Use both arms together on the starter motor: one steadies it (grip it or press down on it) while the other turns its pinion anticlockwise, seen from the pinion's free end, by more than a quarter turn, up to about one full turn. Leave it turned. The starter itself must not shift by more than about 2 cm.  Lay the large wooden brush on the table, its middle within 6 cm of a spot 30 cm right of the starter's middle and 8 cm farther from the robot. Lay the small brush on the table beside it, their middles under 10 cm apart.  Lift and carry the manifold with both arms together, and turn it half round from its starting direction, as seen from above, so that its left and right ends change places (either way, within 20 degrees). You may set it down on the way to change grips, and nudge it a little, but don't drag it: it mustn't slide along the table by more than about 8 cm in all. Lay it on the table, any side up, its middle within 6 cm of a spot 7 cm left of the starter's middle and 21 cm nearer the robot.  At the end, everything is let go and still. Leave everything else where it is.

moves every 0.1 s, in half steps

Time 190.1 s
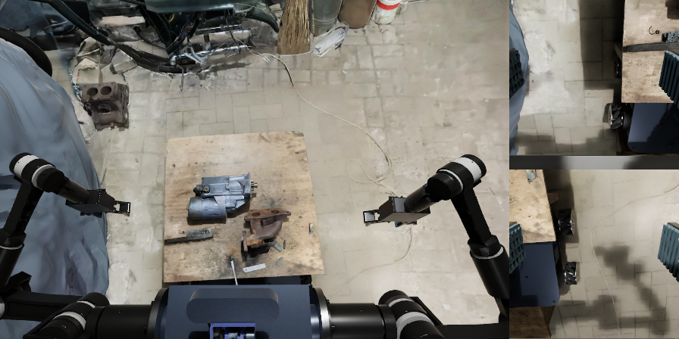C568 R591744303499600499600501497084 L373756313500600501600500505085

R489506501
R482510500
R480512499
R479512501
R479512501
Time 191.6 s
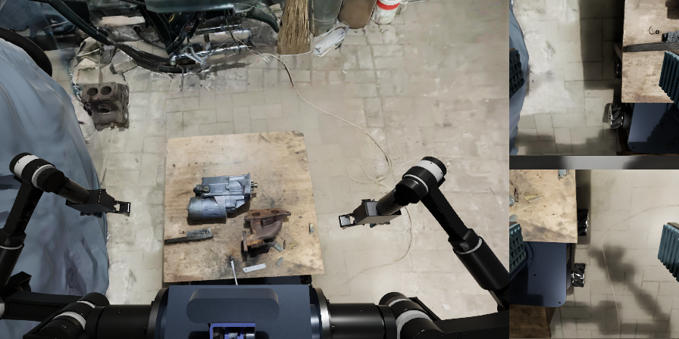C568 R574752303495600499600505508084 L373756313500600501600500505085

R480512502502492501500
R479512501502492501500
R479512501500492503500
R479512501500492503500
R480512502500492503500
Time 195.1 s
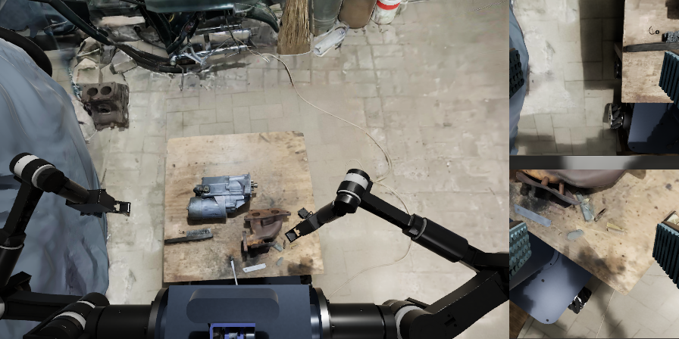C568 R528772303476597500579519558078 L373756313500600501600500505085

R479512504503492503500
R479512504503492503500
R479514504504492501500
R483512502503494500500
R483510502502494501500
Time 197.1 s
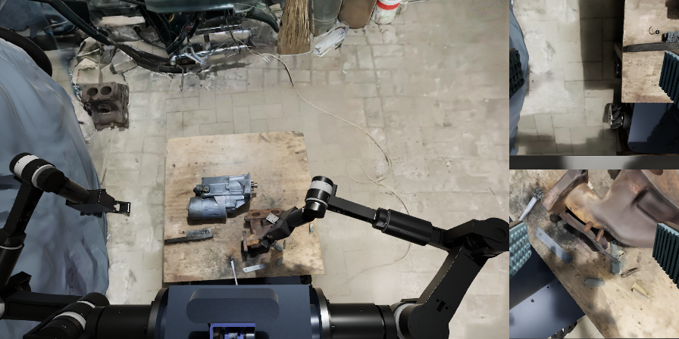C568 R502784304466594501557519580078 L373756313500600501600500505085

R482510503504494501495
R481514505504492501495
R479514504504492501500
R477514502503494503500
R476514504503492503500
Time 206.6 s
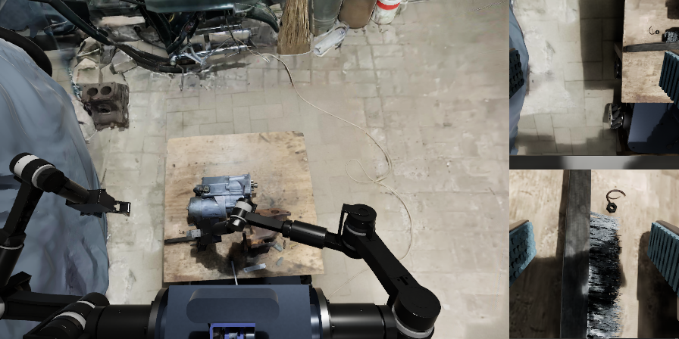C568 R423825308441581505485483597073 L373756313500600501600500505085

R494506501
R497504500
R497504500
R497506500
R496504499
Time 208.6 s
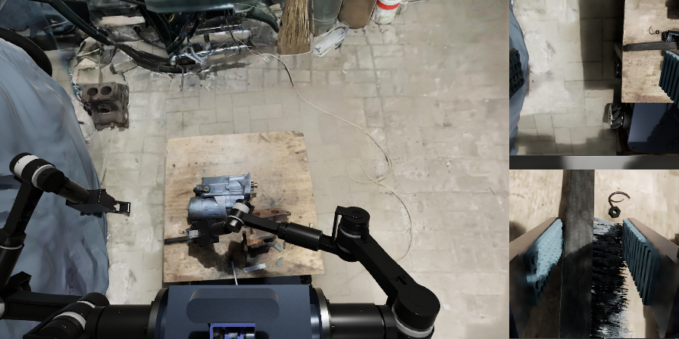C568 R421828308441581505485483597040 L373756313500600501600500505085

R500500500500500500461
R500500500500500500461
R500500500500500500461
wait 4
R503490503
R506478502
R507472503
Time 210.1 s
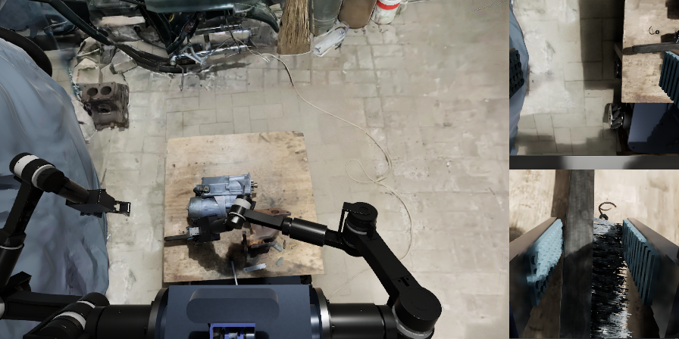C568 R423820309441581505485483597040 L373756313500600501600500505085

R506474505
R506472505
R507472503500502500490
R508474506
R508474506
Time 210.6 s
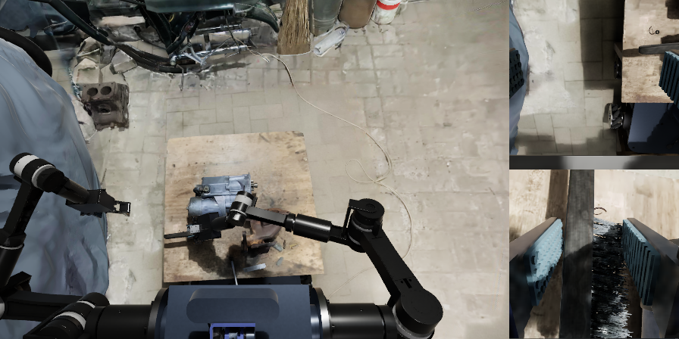C568 R424813310441581505485483597040 L373756313500600501600500505085

R506474505500502500490
R506474505
R509474505
R509474505500502500490
R508474506
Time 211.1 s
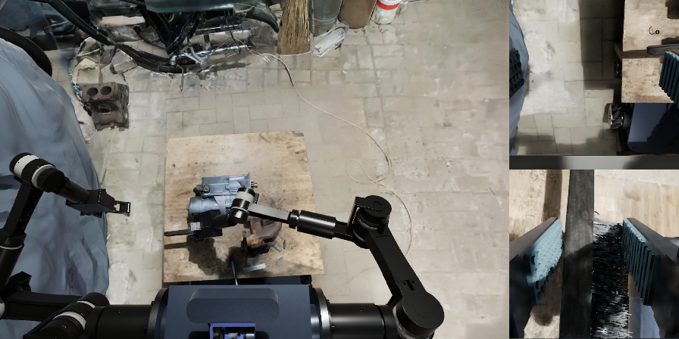C568 R427805311441581506487483598040 L373756313500600501600500505085

R506472505
R506472505500502500490
R508474506
R509474505500502500490
R511476506
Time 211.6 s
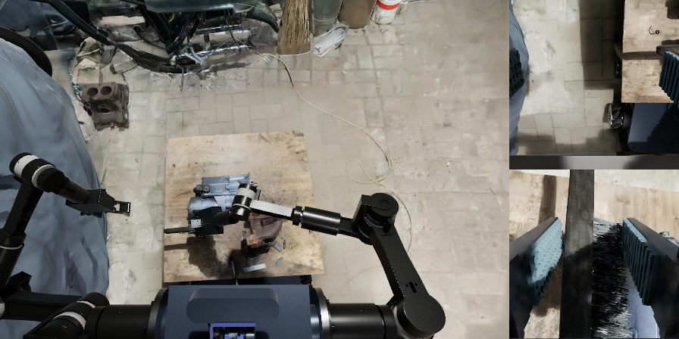C568 R428798312441581507488484598040 L373756313500600501600500505085

R512476507
R514476509501502498490
R512476507
R512476507
R514476509500502500490
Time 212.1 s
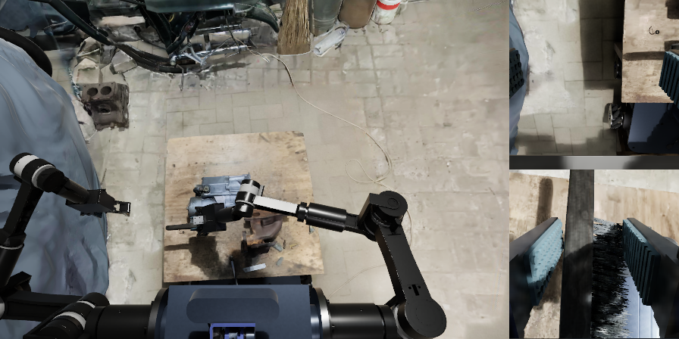C568 R432792314442581508489483598040 L373756313500600501600500505085

R514476509
R512478507500502500490
R517484511
R520488514
R523488513500502500490
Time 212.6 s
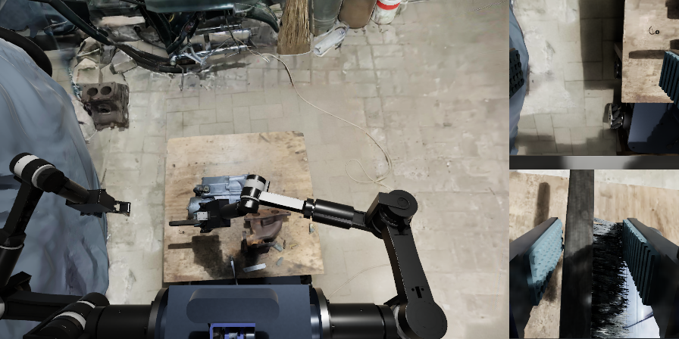C568 R436787317442581508491483598040 L373756313500600501600500505085

R523488513
R523488513500502500490
R523488513
R523488513500502500490
R521490512
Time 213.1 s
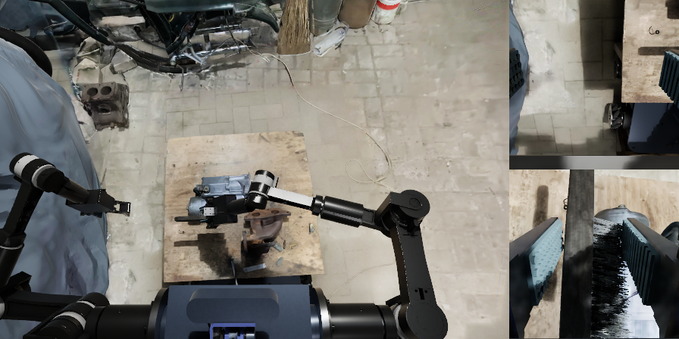C568 R442784320442581509493483598040 L373756313500600501600500505085

R523494513
R524498515500502500490
R524500515
R524500515500502500490
R524498515
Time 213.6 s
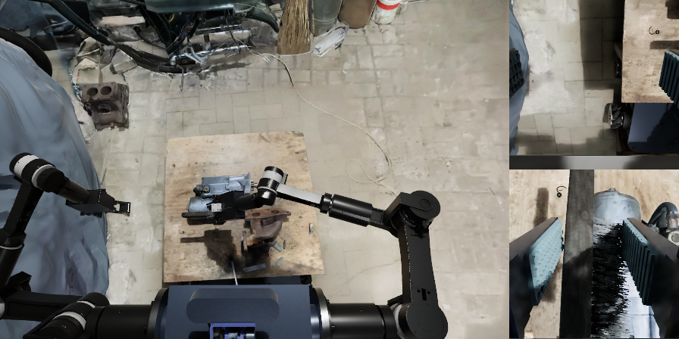C568 R448783324442581510494484598040 L373756313500600501600500505085

R524498515500502500490
R526500513
R524500515
R524500515500502500490
R524500515
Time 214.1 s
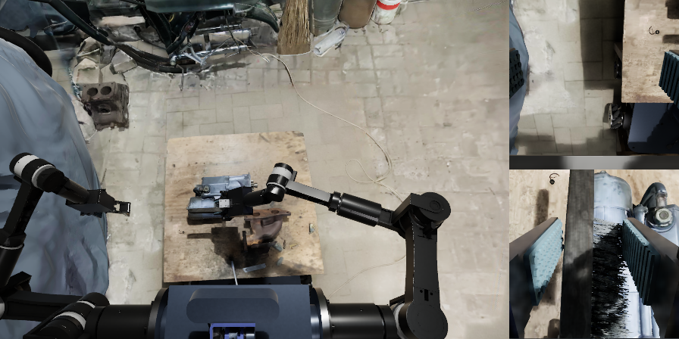C568 R455783328443581511495484599040 L373756313500600501600500505085

R524500515500502500490
R524498515
R526498513500502500490
R526500513
R524500515500502500490
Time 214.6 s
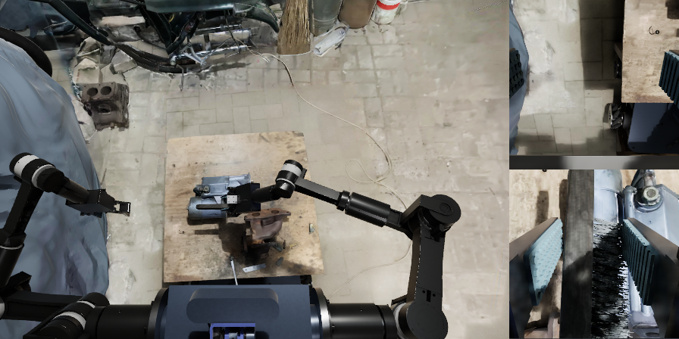C568 R461783331443581512496483599040 L373756313500600501600500505085

R524500515
R524500515500502500490
R524500515
R523500513500502500490
R524500515
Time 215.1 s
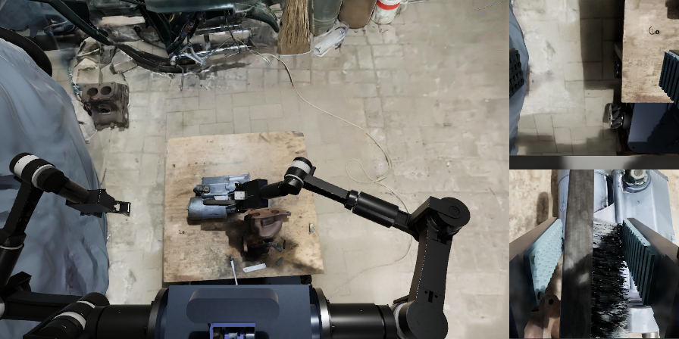C568 R468783335443581513498484599040 L373756313500600501600500505085

R526500513
R526500513500502500490
R524500515
R523500513500502500490
R523500513
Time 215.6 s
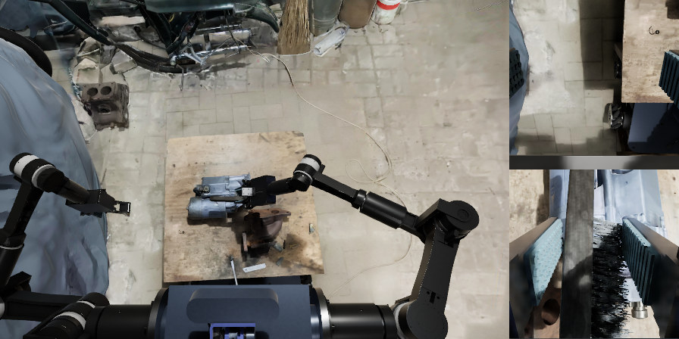C568 R475783339443581513500483599040 L373756313500600501600500505085

R526500513500502500490
R526500513
R524500515500502500490
R524500515
R526500513500502500490
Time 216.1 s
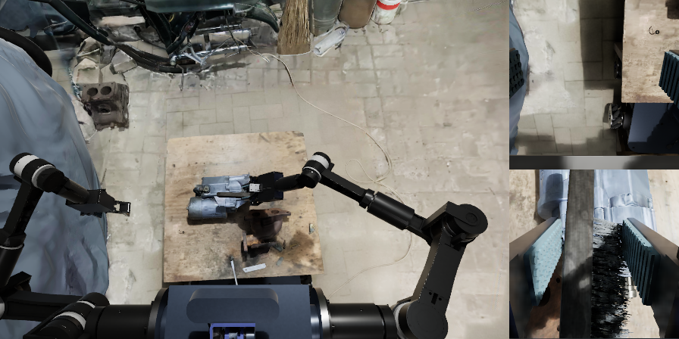C568 R481783342443581514501483599040 L373756313500600501600500505085

R526500513
R524500515
R523500513500504500490
R523500513
R524498515
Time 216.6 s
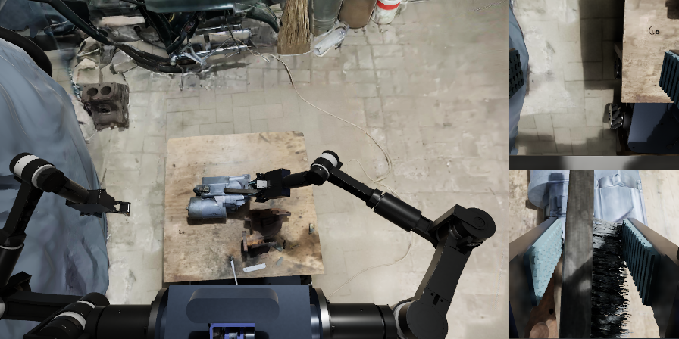C568 R487783345444581516503483599040 L373756313500600501600500505085

R526498513
R526500513
R524500515500502500490
R524500515
R523500513500502500490
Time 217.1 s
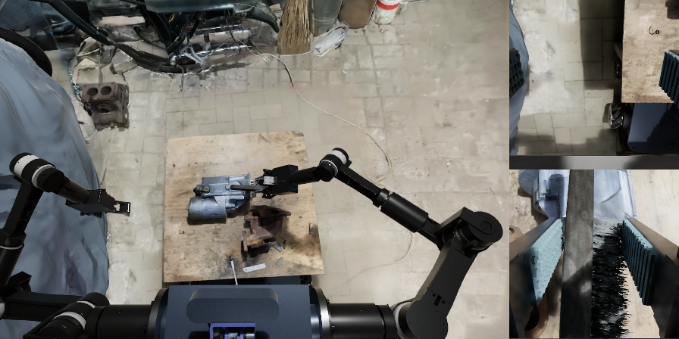C568 R494783349444581516504483598040 L373756313500600501600500505085

R524500515
R526500513500502500490
R526500513
R524500515500502500490
R524500515
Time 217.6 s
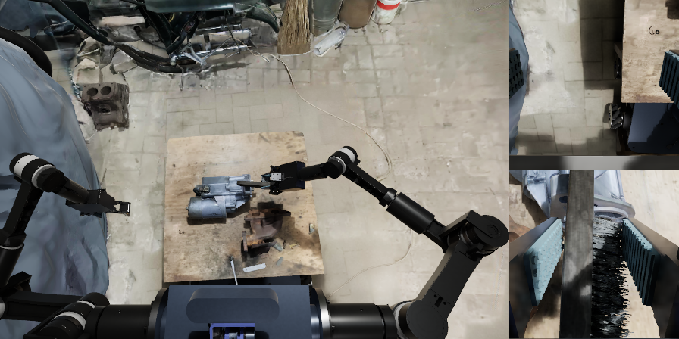C568 R501783353444581517505483598040 L373756313500600501600500505085

R526500513500502500490
R526500513
R523500513498502499490
R523502513
R523504513500502500490
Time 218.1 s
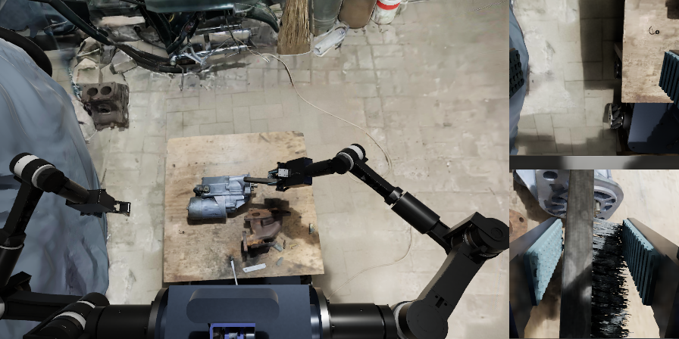C568 R507783357445581518507483598040 L373756313500600501600500505085

R524504515
R526504513
R524506512499502502490
R523506513
R523504513500502500490
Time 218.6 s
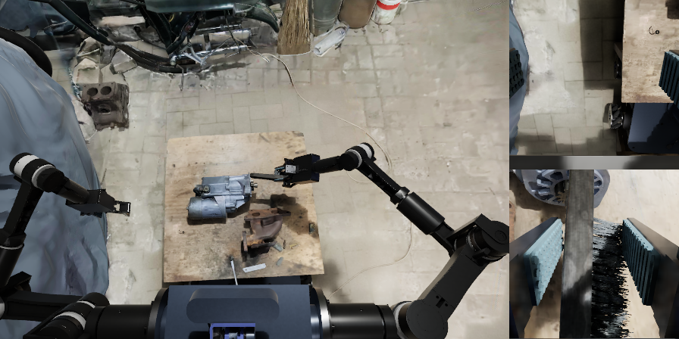C568 R513784361444581519508483598040 L373756313500600501600500505085

R523504513
R520512511500502500490
R518518510
R516520508500502500490
R516520508
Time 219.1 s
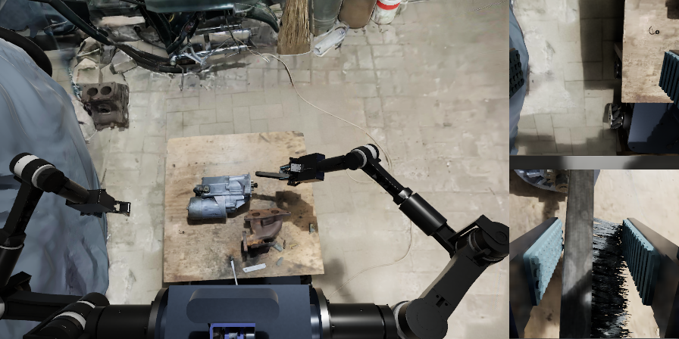C568 R518788363445581520509483598040 L373756313500600501600500505085

R516522508
R516520508500504500490
R516520508
R515518510
R511522506
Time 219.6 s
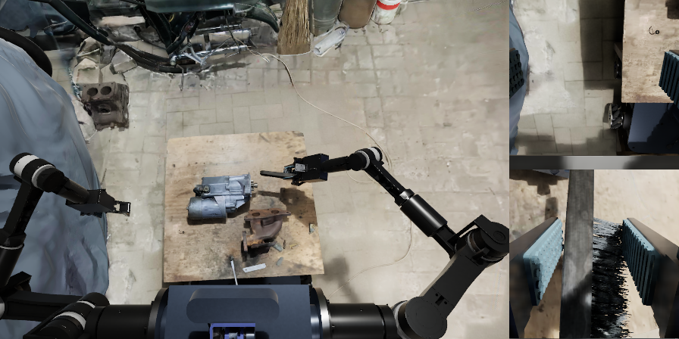C568 R523793366445581521511483598040 L373756313500600501600500505085

R506526502
R504528501499502502490
R503528503
R505528504500502500490
R506526502
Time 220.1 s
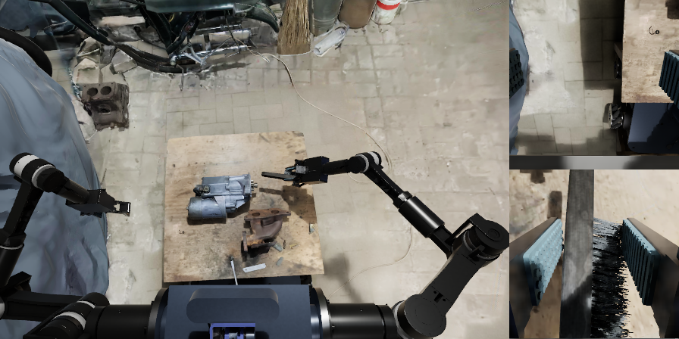C568 R524800367445581521513483598040 L373756313500600501600500505085

R504526501
R504526501500502500490
R504528501
R503528503
R503528503500502500490
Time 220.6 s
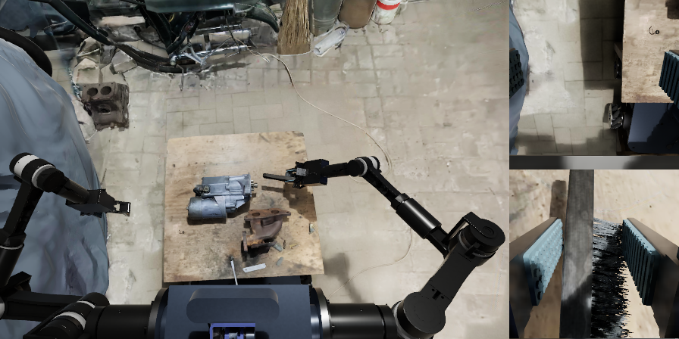C568 R526808368445581522514483597040 L373756313500600501600500505085

R504528501
R503528500500502500490
R502528501
R503528503
R504526501499502502490
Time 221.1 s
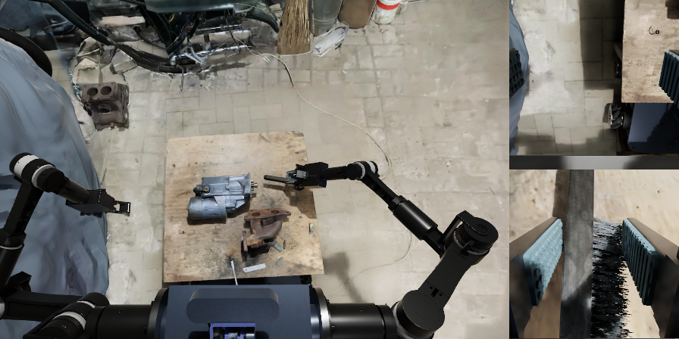C568 R527815368446581523516483597040 L373756313500600501600500505085

R501514498
R500512500
R502518501
R502520501500502500490
R502518501
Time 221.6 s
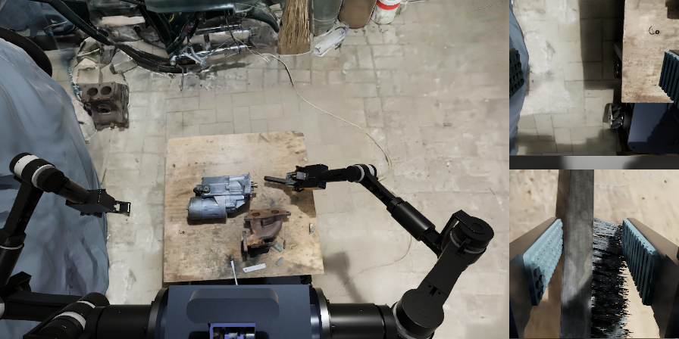C568 R527819368446581523517483597040 L373756313500600501600500505085

R502514501
R503512500
R502512501
R500512500
R500510500
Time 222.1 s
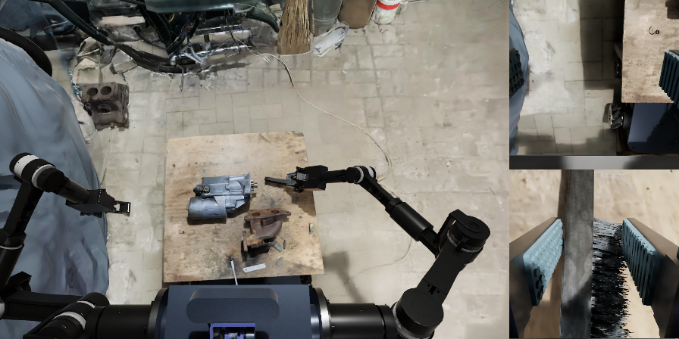C568 R528823369446581524517483597040 L373756313500600501600500505085

R500508500500502500490
R500504500
R502506501
R502506501
R500506500
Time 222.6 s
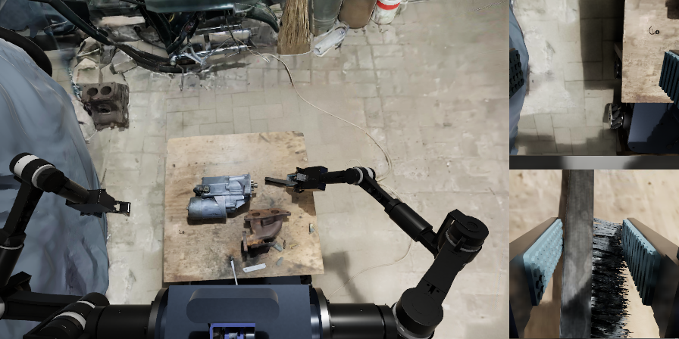C568 R528825369446581524518483597040 L373756313500600501600500505085

R500506500
R500506500
R500504500
R500504500
R500504500
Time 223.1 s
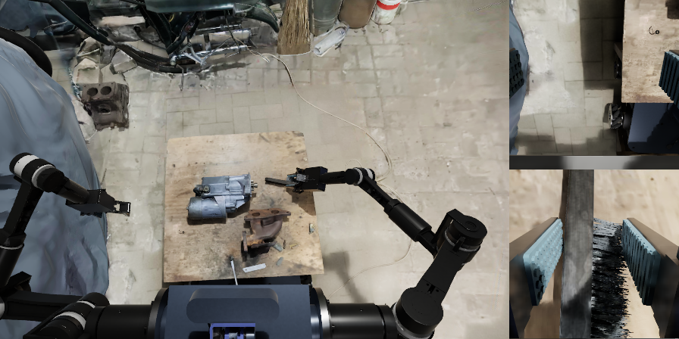C568 R528826369446581524518483597040 L373756313500600501600500505085

R500504500
R500504500
R500504500
R500506500
R500506500
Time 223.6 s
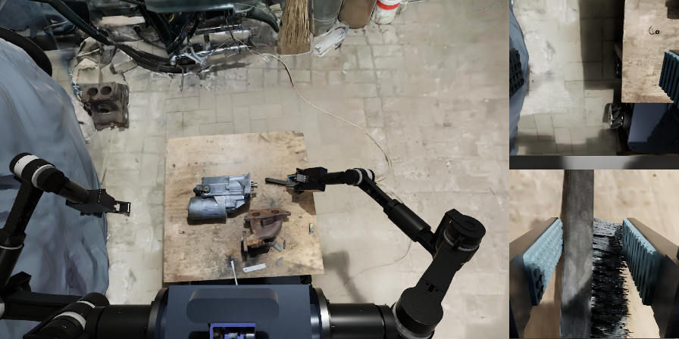C568 R528827369446581524518483597040 L373756313500600501600500505085

R500504500
R500502500
R500502500500502500524
R500500500500502500524
R500500500500500500523
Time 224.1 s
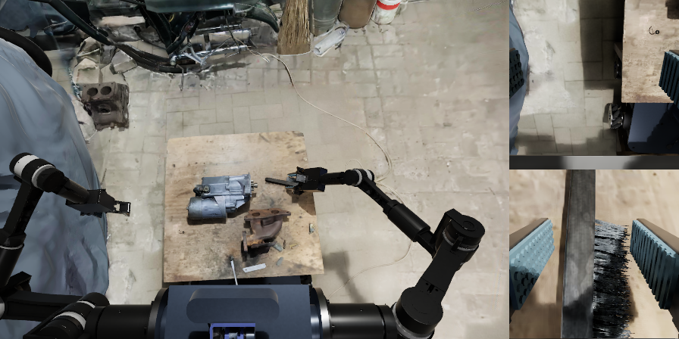C568 R528828369446581524519483597056 L373756313500600501600500505085

R500500500500500500511
hold
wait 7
R500490497
R497478495
R497472495
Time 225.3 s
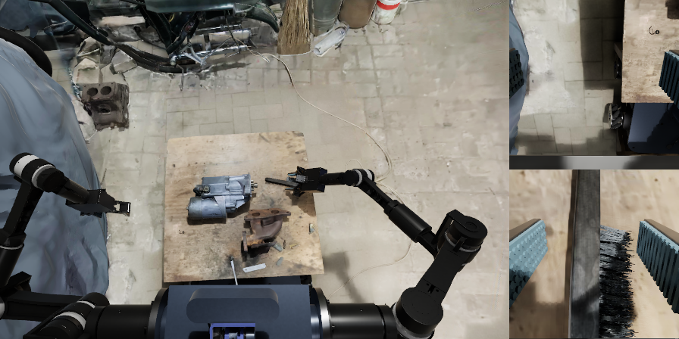C568 R527825368446581524519484597061 L373756313500600501600500505085

R497472495
R497474495
R497474495500502500500
R497474495498504499500
R495474493497504497500
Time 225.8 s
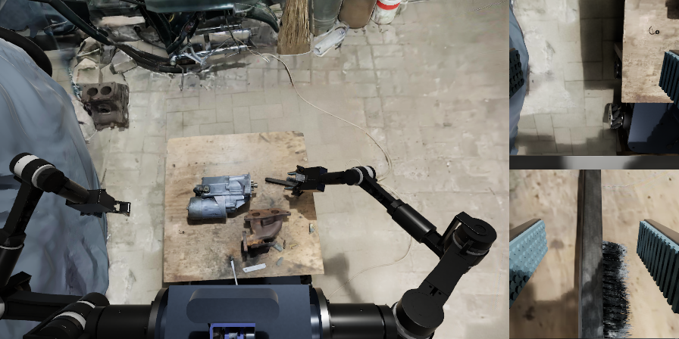C568 R526818366447581524521485597061 L373756313500600501600500505085

R495474493496502499500
R495474493496502499500
R495472493
R496472492498504499500
R498480496
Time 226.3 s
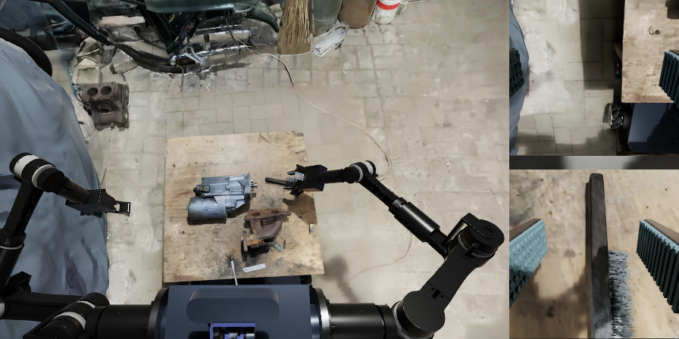C568 R525811364448582523524488596061 L373756313500600501600500505085

R495484491497502497500
R490484484494506498500
R488482483496506499500
R488482483497504497500
R488482483495504496500
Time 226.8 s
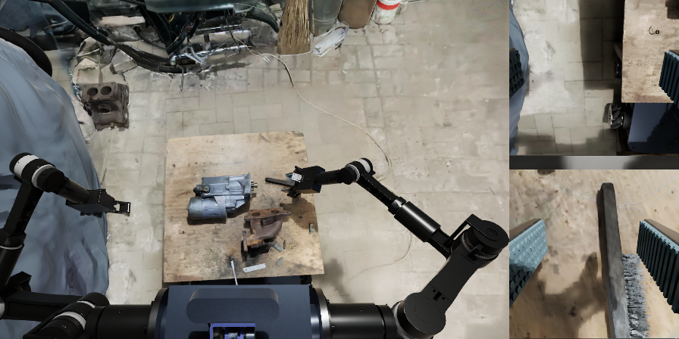C568 R523807360451584522528492595061 L373756313500600501600500505085

R488482483494506498500
R488482483496506499500
R492486488
R490492487497502497500
R488496480495506496500
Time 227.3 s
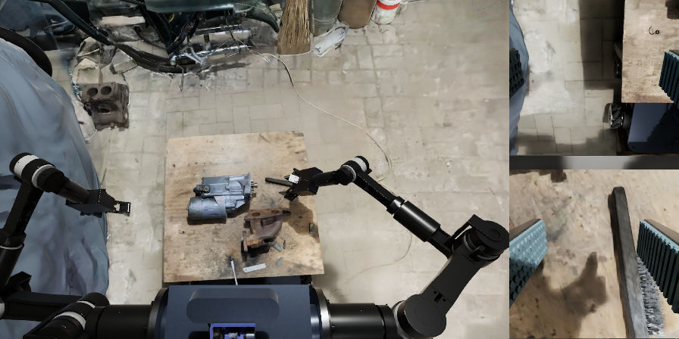C568 R520804355454586521534496594061 L373756313500600501600500505085

R485496477497506497500
R485496477496506499500
R485494477496506499500
R485494477497504497500
R485496477495504496500
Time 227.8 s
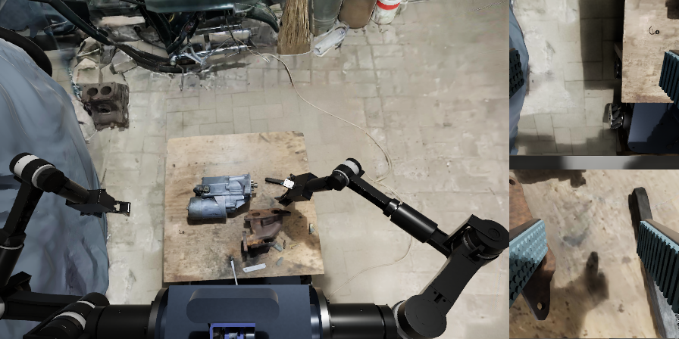C568 R516803350456588520539499592061 L373756313500600501600500505085

R488496483497504497500
R487498484497504497500
R485500480496506499500
R483500476496506499500
R486500476497506497500
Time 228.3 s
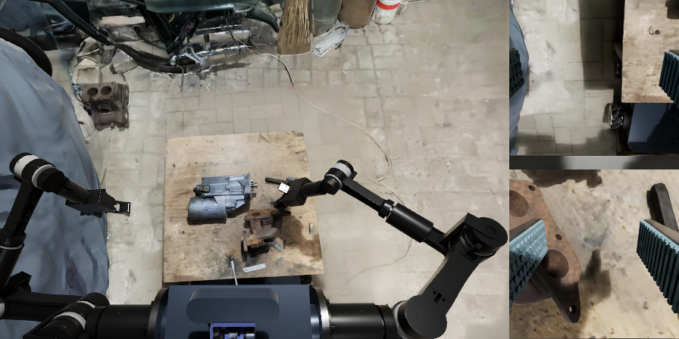C568 R512802344459589518544502590061 L373756313500600501600500505085

R485500477497504497500
R485500477495504496500
R485500477494506498500
R487500481
R488500483498504499500
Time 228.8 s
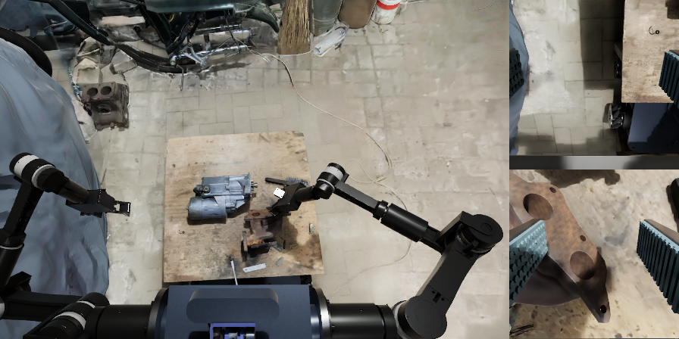C568 R509802338461591517548505587061 L373756313500600501600500505085

R486500479497506497500
R485500477495506496500
R485500477495506496500
R483500476497506497500
R483500476497506497500
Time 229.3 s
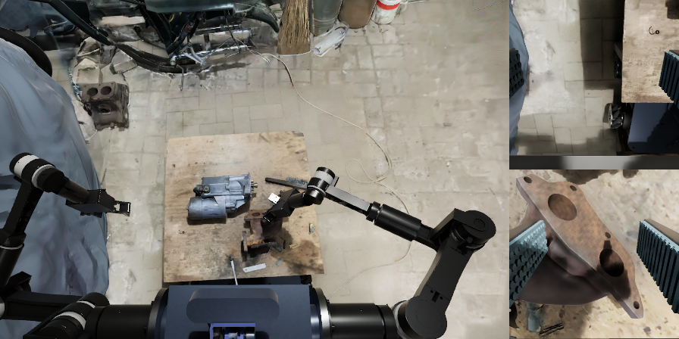C568 R505802332465592515555507583061 L373756313500600501600500505085

R485498477497504497500
R488498483497504497500
R487500481497504497496
R485500477496506499500
R483500476496506499500
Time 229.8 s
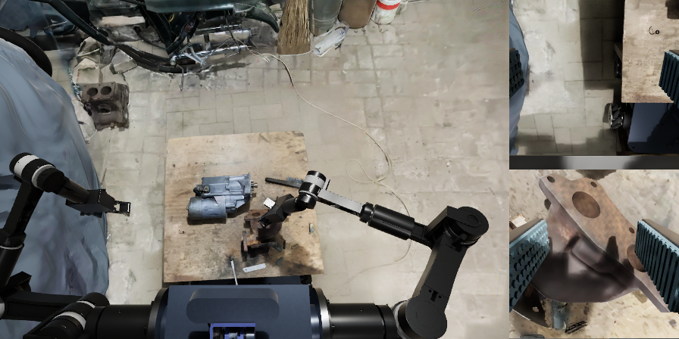C568 R501802326468594514560509579058 L373756313500600501600500505085

R485500477497506497500
R485500477497506497500
R483500476497504497500
R483500476497504497500
R488500483497504497500
